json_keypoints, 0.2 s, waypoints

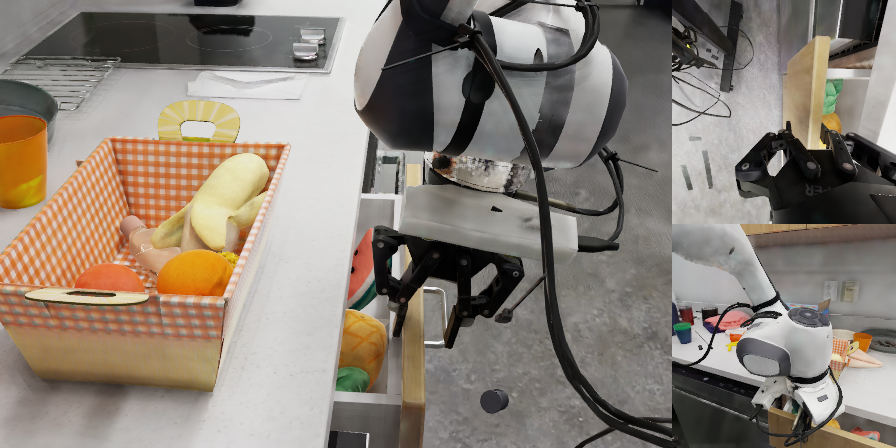R 456 -213 140, 18 8 -98, 94 29 19, 47. Camera 299 403 607, 32 -81 -49, -93 -37 0
{"arm": {"points": [434.4, -222.1, 257.8, 424.3, -222.4, 133.6, 486.7, -203.4, 146.4]}}

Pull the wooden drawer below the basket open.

{"arm": {"points": [401.5, -232.4, 257.9, 395.7, -235.1, 133.6, 457.4, -216.1, 147.9]}}
